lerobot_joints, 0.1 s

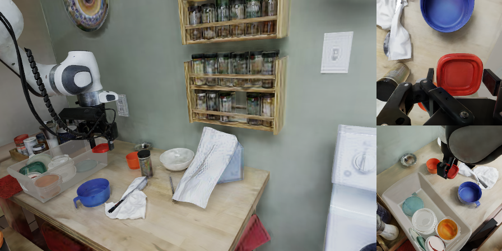R joints 1 -5 14 -142 2 137 -2, 445 123 145, -2 1 -100, -26 97 2, 75. Camera -62 -609 514, 78 52 -35, 53 -85 -9
{"j1.pos": 1.2, "j2.pos": -4.9, "j3.pos": 14.2, "j4.pos": -142.2, "j5.pos": 2.0, "j6.pos": 137.5, "j7.pos": -2.3, "grip.pos": 86}

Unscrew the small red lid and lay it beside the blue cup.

{"j1.pos": -0.5, "j2.pos": 2.1, "j3.pos": 13.2, "j4.pos": -143.7, "j5.pos": -2.8, "j6.pos": 146.5, "j7.pos": 7.8, "grip.pos": 41}
